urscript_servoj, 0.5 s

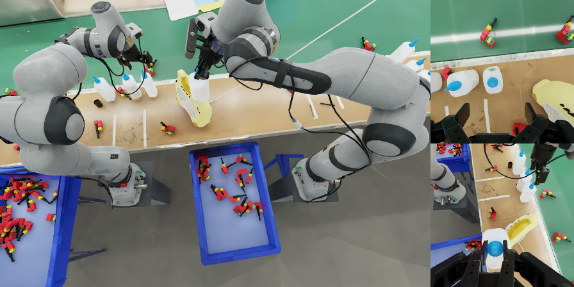R joints 37 -8 21 -104 15 119 -32, 286 75 487, 5 42 -90, 100 -10 1, 28. L joints 1 -11 -12 -133 -6 126 -8, 486 371 269, 6 -6 -100, -1 -100 6, 90. Camera -221 25 1179, 32 -1 -95, -3 -100 0
servoj([0.6386, -0.1322, 0.3693, -1.8223, 0.2585, 2.0814, -0.5532]) # right
rq_move(175) # right
servoj([0.0109, -0.1871, -0.2062, -2.3255, -0.1042, 2.1987, -0.1329]) # left
rq_move(0) # left

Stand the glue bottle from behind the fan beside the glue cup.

servoj([0.6525, 0.1841, 0.4009, -1.4500, 0.1640, 1.9740, -0.6058]) # right
rq_move(255) # right
servoj([-0.0961, -0.4899, -0.1212, -2.5408, -0.2891, 2.2541, 0.2737]) # left
rq_move(1) # left
